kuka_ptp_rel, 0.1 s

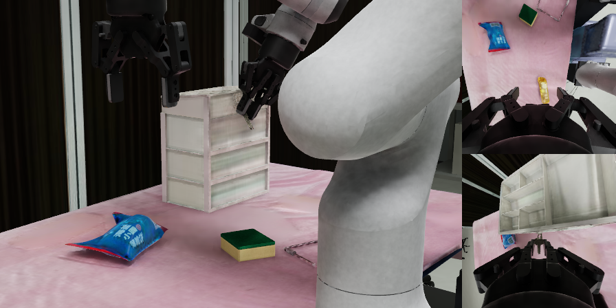R joints 5 5 -16 -130 46 139 -80, 570 -283 211, 28 41 -87, -9 -89 -45, 21. L joints 1 -41 1 -153 -1 112 44, 328 258 311, -2 -3 -100, -100 -6 2, 85. Camera -358 930 448, 61 -76 -21, -78 -63 0

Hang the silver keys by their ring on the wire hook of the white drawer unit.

R: PTP_REL {A1 -0.08, A2 0.11, A3 0.03, A4 -0.01, A5 0.09, A6 0.01, A7 -0.21}
R: GRIP(51.3)
